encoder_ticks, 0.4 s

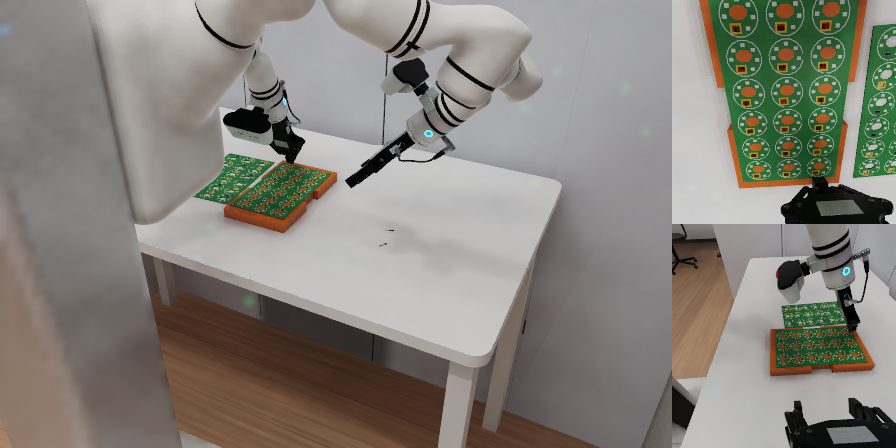R joints 35 81 -111 -49 110 79 -100, 337 -179 122, 0 70 -71, 100 0 -1, 60. L joints -79 -112 157 42 -58 -50 109, 467 46 42, 42 0 -91, 0 100 0, 1. Camera -561 -571 642, 75 37 -54, 44 -90 0
2441,2974,781,1491,3299,2946,912,60,1153,776,3830,2531,1386,1483,3289,1

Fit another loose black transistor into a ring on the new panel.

2441,2974,781,1491,3299,2946,912,62,1158,757,3829,2499,1386,1498,3301,0
